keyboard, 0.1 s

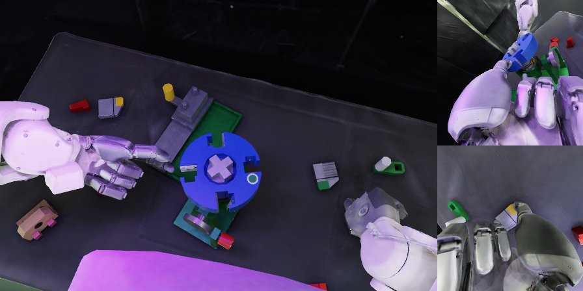R 319 775 155, 49 87 8, 18 -2 -98, 55, tips -51 -61 202, -49 -128 203, -21 -75 99, -2 -79 92, 15 -87 82. L -93 605 222, 96 0 -27, 0 100 1, 44, tips -50 71 199, -49 125 200, -20 75 102, 0 77 96, 19 83 84. Camera 796, 0 92 40, 100 0 0

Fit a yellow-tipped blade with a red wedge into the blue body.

R> a2 r5 s1 j1 x43 L> a1 f1 w2 i1 z2
